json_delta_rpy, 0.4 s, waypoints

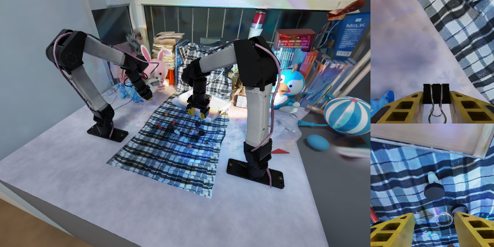R 194 -59 65, -1 1 -100, -16 -99 -1, 43. L 272 256 62, 29 -22 -93, -61 -79 0, 26. Camera -417 -215 532, 73 26 -63, 33 -94 -1

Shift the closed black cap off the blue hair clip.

{"right": {"position": {"x": 2.0, "y": -2.0, "z": -9.5}, "rotation": {"roll": -0.5, "pitch": 0.1, "yaw": -0.9}}, "left": {"position": {"x": 0.3, "y": 0.0, "z": -8.3}, "grip": 0.16}}
